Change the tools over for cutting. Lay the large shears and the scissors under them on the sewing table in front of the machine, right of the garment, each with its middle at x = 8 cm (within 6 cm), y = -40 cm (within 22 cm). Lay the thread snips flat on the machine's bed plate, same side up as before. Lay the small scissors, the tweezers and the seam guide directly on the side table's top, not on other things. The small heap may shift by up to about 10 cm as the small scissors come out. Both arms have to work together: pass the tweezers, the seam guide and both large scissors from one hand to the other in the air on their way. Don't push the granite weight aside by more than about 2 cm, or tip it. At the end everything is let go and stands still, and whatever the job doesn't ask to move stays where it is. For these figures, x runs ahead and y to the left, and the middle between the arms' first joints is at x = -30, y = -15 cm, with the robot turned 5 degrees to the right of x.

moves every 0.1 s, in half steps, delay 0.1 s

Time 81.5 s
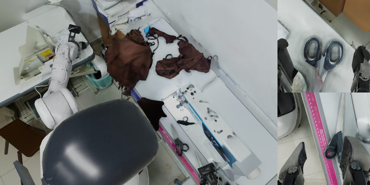C570 R576762242480585549593501537050e544687148 L401782443507568573598508482084e393733318

L499424469
L501422462
L501442470
L500462483
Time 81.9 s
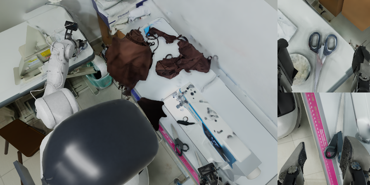C570 R576762242480585549593501537050e544687148 L402769438507568573598508482084e390733313

L498484490
L497494497
hold
hold
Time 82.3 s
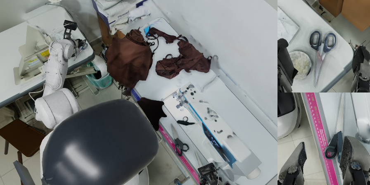C570 R576762242480585549593501537050e544687148 L402764435507567574598509482084e389733311

hold
hold
hold
hold
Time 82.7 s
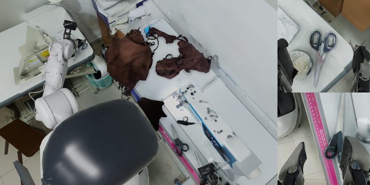C570 R576762242480585549593501537050e544687148 L402764435507567574598509482084e389733311

hold
hold
hold
hold
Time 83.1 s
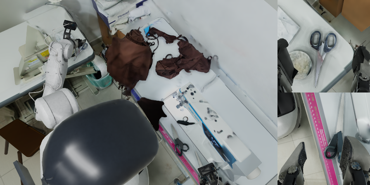C570 R576762242480585549593501537050e544687148 L402764435507567574598509483084e389733311

hold
hold
hold
hold
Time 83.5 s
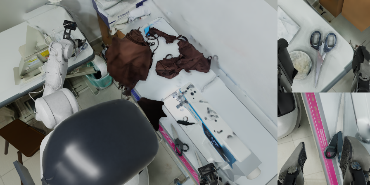C570 R576762242480585549593501537050e544687148 L402764435507567574598509483084e389733311

done
